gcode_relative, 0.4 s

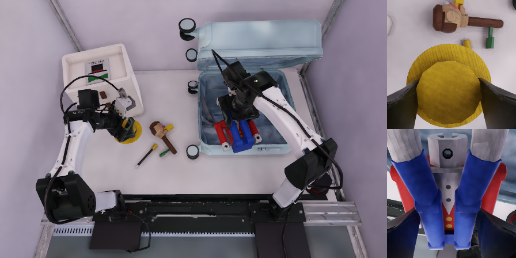R 271 -151 248, 32 8 -94, 28 -96 1, 67. L 288 273 187, 47 -51 -72, -74 -67 -2, 71. Camera -198 -24 971, 52 4 -85, 1 -100 -4

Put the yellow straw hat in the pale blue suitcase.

T1 G91 G1 X-82.8 Y-3.5 Z26.1 A3.3 B-7.2 C18.2 S26.6
T2 G91 G1 X24.3 Y-86.0 Z35.9 A0.0 B-0.9 C-11.1 S29.5
